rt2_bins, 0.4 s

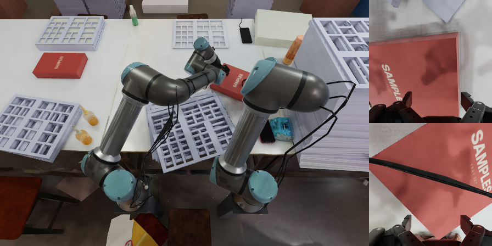R 661 -434 61, 43 -19 -88, 82 49 29, 87. L 749 -213 58, 15 -52 -84, 60 72 -34, 87. Camera -171 19 984, 51 1 -86, 1 -100 -1

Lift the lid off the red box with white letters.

0 128 128 124 128 128 128 0 128 128 124 128 128 128 0
